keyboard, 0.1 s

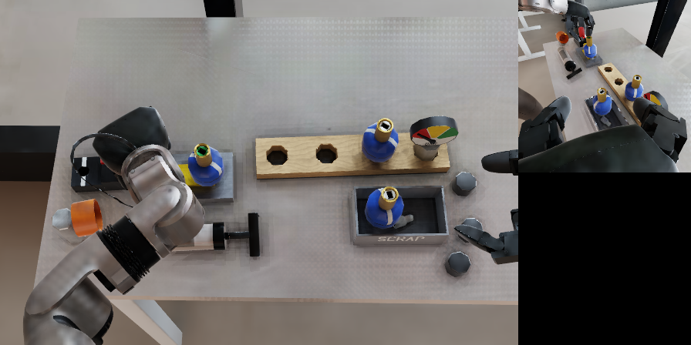R 219 680 258, -82 41 40, 44 0 90, 74, tips -16 38 130, -18 123 127, -47 42 59. L -144 780 346, 21 98 4, -34 3 94, 37, tips 8 61 125, 9 107 133, 45 42 56. Camera 865, -3 92 39, 100 3 0

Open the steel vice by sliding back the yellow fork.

R> z4 L> f3 x3
